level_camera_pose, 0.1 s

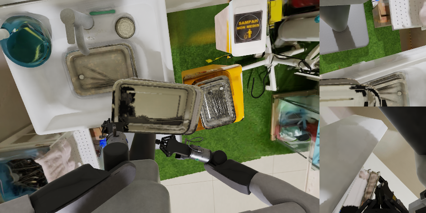R -15 658 -380, -95 0 31, -22 -70 -67, 0. L -170 621 -271, -28 96 2, -96 -28 2, 27. Camera 747, -1 94 -33, 100 1 0
R496665155405500531478430433000 L458655182472596502404472502027

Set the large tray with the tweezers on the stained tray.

L458656186479598501402479504028
